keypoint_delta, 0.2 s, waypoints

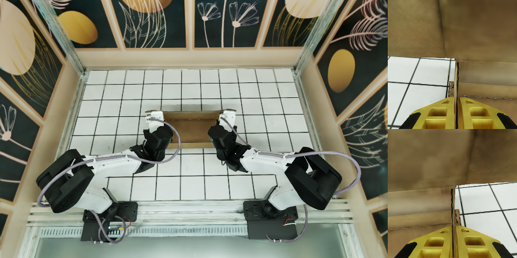R 116 813 494, 5 33 94, 100 5 -7, 1. L -137 811 489, -6 34 94, 100 -3 8, 2. Camera 963, 0 87 49, 100 0 0

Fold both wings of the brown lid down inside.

R502527487500479505492477507 L495526486498476507506476509
